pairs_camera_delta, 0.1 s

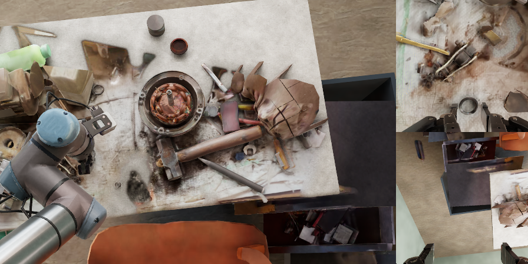R 496 95 840, 3 -29 96, -100 -6 1, 88. L -278 51 1266, 0 20 98, -12 -97 20, 35. Camera 1276, 0 -20 -98

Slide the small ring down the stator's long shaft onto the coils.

R: position x=+0 y=+0 z=+0 | L: position x=-1 y=+2 z=+4 rotation rx=-0.2 ry=-0.2 rz=-0.1 grip=+1
